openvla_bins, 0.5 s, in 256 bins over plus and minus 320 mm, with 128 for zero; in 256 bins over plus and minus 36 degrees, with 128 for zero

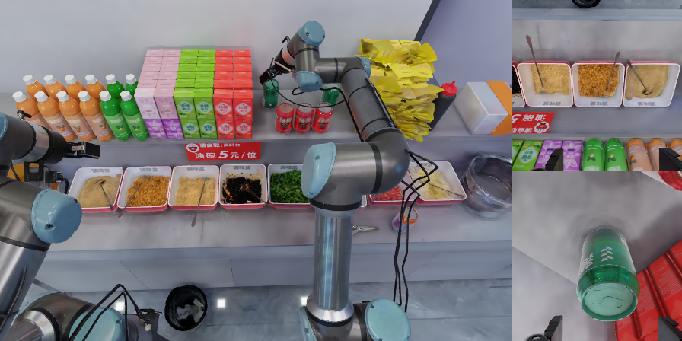R 55 -358 1194, -37 15 92, -74 54 -39, 87. L -444 -39 778, -3 9 100, -100 3 -3, 88. Camera 1170, 2 -57 -82

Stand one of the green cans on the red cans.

129 134 134 106 144 117 255 128 128 128 128 128 128 255
